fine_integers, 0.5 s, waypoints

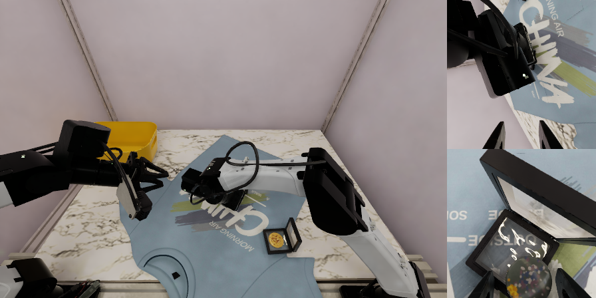R 300 -38 25, 55 -31 -78, -53 -85 -4, 59. L 225 162 195, 34 -75 -56, -24 50 -83, 33. Camera -86 -1 561, 77 -1 -64, 0 -100 1
30023,-3769,2530,27167,-7974,9714,5898,22497,16196,19496,-5719,25515,-13590,3286

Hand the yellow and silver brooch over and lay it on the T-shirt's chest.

30006,-3838,2227,27125,-7925,9677,5426,22499,16200,19488,-5716,25498,-13590,3183
